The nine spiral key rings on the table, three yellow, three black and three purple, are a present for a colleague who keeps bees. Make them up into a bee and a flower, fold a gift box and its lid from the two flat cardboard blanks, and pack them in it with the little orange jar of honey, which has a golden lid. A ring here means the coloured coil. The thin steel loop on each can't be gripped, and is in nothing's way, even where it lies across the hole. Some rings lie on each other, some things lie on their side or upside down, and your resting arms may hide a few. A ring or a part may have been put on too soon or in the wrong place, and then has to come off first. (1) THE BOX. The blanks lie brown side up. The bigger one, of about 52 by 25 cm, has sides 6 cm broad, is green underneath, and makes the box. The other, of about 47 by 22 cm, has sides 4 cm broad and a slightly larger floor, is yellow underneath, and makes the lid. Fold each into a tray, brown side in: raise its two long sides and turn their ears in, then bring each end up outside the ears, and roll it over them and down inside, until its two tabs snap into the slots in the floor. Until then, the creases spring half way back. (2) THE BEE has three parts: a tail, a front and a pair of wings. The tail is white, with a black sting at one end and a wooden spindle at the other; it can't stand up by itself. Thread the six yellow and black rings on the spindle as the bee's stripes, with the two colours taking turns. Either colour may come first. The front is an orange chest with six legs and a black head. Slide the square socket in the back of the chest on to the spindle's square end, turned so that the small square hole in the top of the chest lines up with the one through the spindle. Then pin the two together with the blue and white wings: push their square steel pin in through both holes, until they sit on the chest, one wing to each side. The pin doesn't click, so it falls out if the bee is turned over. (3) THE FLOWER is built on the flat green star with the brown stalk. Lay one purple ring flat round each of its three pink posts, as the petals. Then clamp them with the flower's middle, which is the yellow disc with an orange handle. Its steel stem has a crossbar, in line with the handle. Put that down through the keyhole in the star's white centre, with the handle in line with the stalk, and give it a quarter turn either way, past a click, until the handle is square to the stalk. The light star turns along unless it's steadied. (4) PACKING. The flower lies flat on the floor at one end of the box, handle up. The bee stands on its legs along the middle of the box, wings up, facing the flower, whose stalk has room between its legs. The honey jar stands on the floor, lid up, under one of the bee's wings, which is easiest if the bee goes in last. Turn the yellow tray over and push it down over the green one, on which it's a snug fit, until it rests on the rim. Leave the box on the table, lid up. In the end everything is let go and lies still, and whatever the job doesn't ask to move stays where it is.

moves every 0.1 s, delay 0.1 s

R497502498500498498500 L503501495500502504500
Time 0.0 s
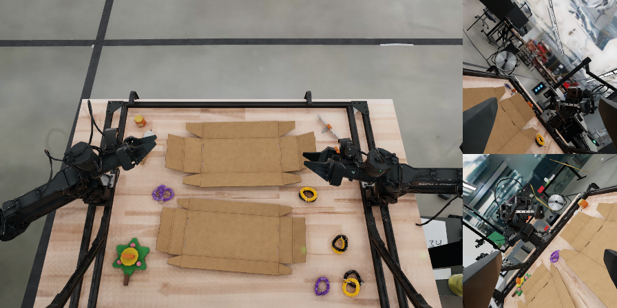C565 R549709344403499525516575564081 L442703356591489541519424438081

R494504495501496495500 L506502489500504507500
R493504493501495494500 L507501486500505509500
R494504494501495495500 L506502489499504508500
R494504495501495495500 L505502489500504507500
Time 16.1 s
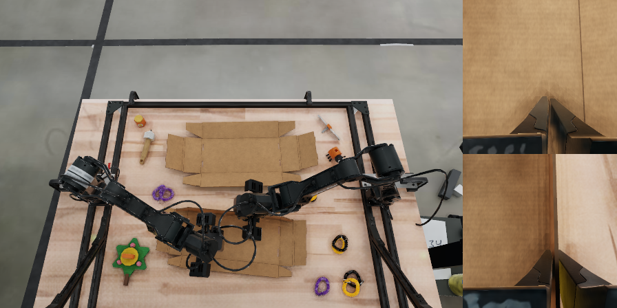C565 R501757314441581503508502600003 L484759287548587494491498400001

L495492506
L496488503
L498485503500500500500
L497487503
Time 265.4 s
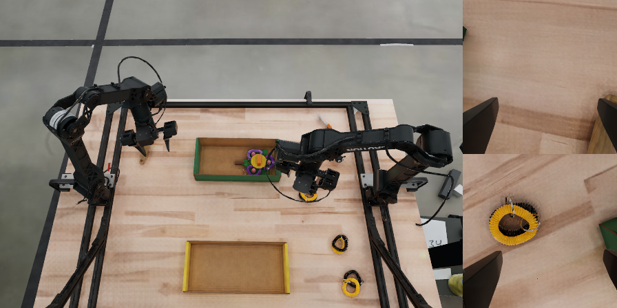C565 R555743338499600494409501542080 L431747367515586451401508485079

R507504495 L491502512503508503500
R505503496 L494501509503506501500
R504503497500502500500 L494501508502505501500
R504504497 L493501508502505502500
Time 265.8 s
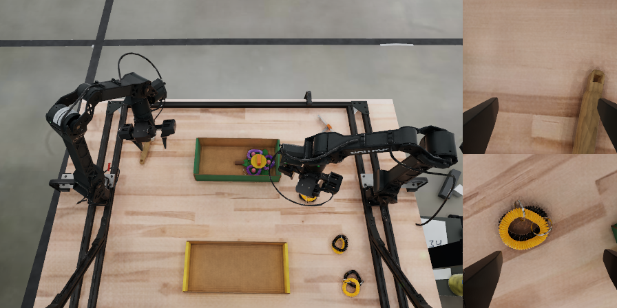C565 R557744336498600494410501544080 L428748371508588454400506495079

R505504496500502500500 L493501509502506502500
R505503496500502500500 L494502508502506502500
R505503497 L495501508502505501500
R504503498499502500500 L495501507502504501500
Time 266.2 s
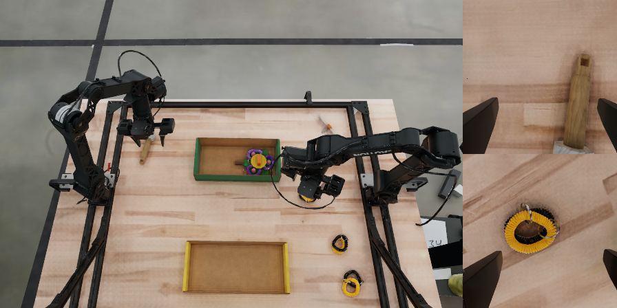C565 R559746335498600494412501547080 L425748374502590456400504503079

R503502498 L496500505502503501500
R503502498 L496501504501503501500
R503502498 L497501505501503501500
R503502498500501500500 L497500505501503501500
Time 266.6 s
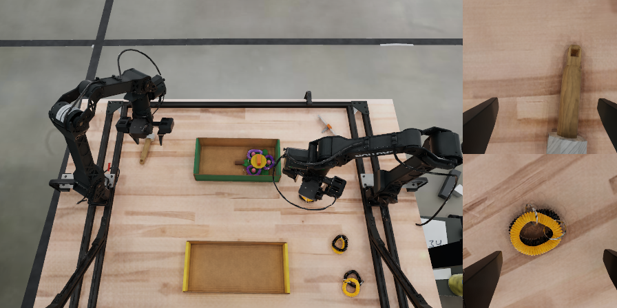C565 R560747334498600493412502548080 L424749376499590457400502507079

R502502498 L497500505501503501500
R502502498 L497500504501503501500
R502502498500501500500 L497500505502503501500
R502502499 L497500504501503500500
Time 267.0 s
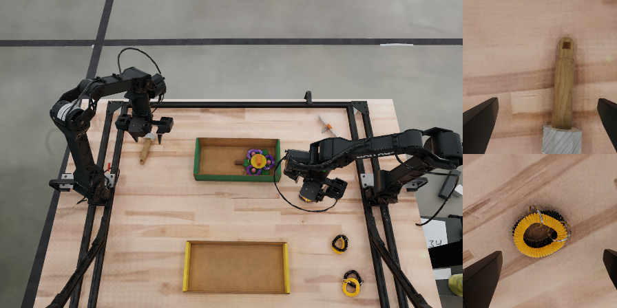C565 R561747333498600493413502549080 L422749378496591459401501511079

R503502499500502500500 L496501504501503500500
R503502498 L497501505501503501500
R503502498 L497500504
R502502499499501500500 L497500504501502501500
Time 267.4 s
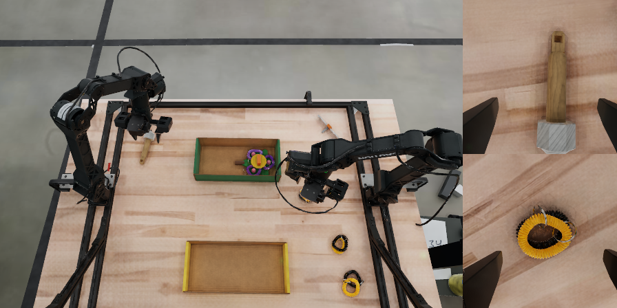C565 R562748333498600493414502550080 L421749380494592460401500515079

R502502499 L497500504502503501500
R502501499 L498501504
L500500502
hold
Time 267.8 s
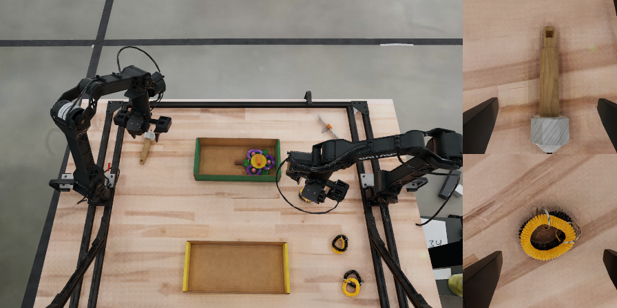C565 R562748333498600492414502551080 L420749381492592462402498517079

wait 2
L501501507500500498495
L501502512500501498495
L501501513500502498500
L501501514500502498494
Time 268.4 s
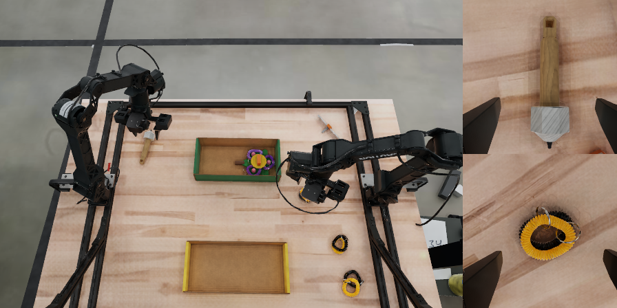C565 R562748333498600492414502551080 L420749384493592462402501518075

L501501514500502497494
L500502514
L500505506500501499494
L500508499500500499495
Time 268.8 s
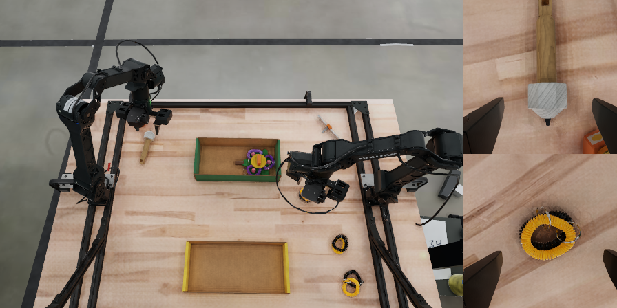C565 R562748333498600492414502551080 L421750389495592462402503520068

L500509496500500500492
L499509496500500500494
L500510496
L499511496
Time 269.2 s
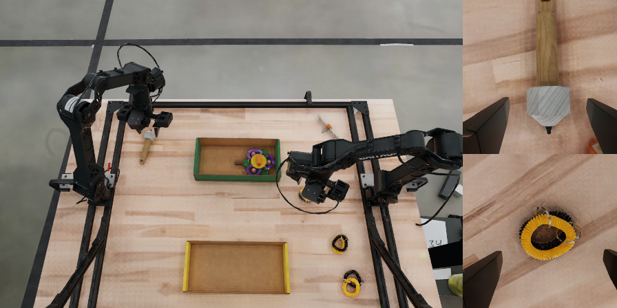C565 R562748333498600492414502551080 L420754387495593462402503521060

L499507497
L499506497
L500507497
L500508497
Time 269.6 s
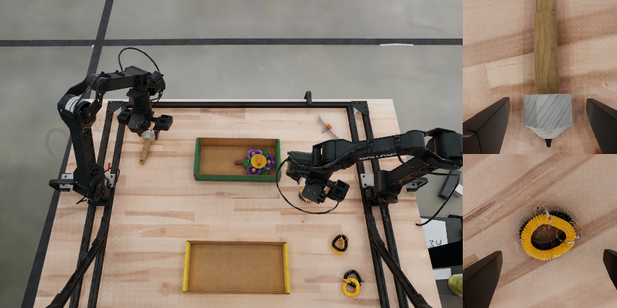C565 R562748333498600492414502551080 L420757386495593462402503521060

L500505497499500500460
L500502499499500500460
L501500500500500500460
L500500500500500500464
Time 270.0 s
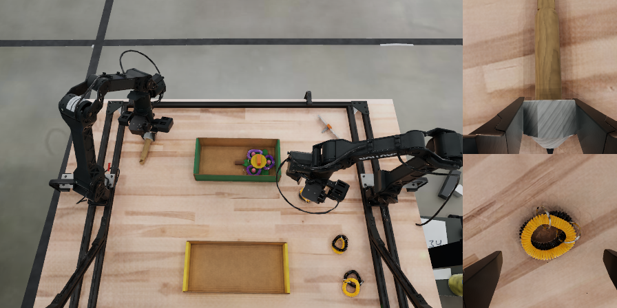C565 R562748333498600492414502551080 L420758386495592462402504521036

L500500499500500500464
L500500499500500500464
L500494500
L500488500
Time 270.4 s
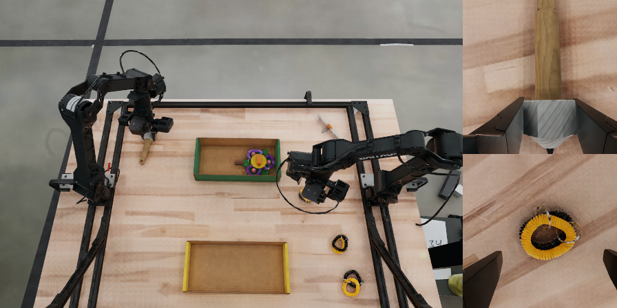C565 R562748333498600492414502551080 L420758385495592462402503521036

L500490500
L500490500
L500488500
L500486501
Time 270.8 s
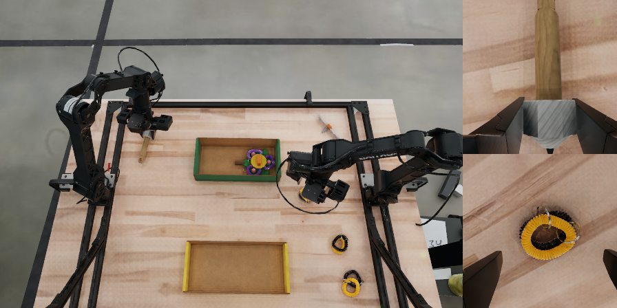C565 R562748333498600492414502551080 L420753385495592462402503521036

L500493500
L500498500
hold
hold
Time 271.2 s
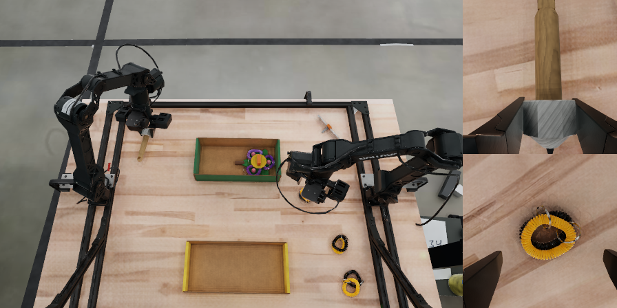C565 R562748333498600492414502551080 L420751385495592462402504521036

L502499504502499500490
L509498514507497499490
L518496528515494497490
L528491541522491495490
L537482552528488492490
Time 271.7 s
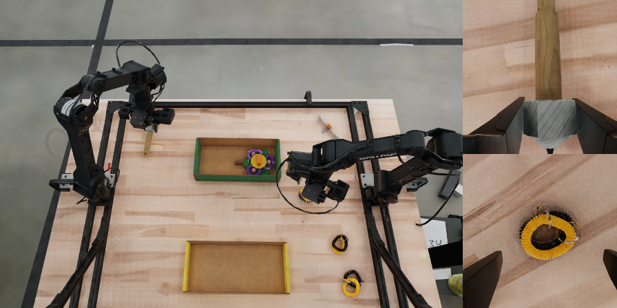C565 R562748333498600492414502551080 L426750395501598478401504514036

L546469560531485488490
L554454564534483483490
L558438562535481477490
L560421557534480472490
